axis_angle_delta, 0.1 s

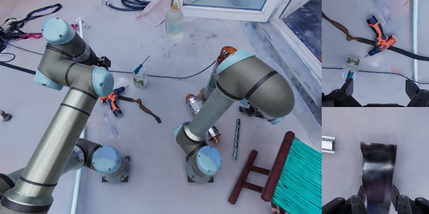R 368 -626 18, -4 -20 -98, 98 -20 0, 46. L 373 287 408, 45 1 -89, 1 100 1, 87. Camera -186 2 964, 53 -2 -85, 0 -100 2

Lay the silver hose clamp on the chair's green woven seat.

right position: 0.0 0.0 0.9; rotation: -0.11 0.55 0.83 0.1; gripper: 0.6
